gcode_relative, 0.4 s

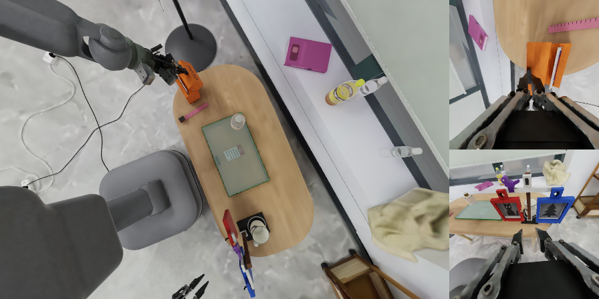R 167 -343 213, 81 15 -57, 19 -98 0, 29. L 392 474 186, 54 9 -84, -83 -14 -55, 8. Camera 411 54 841, 2 6 -100, 93 -37 0

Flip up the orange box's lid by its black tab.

T1 G91 G1 X0.0 Y0.0 Z0.0 A0.0 B0.0 C0.0 S30.4
T2 G91 G1 X26.0 Y4.0 Z0.2 A-3.1 B16.5 C-0.5 S0.0
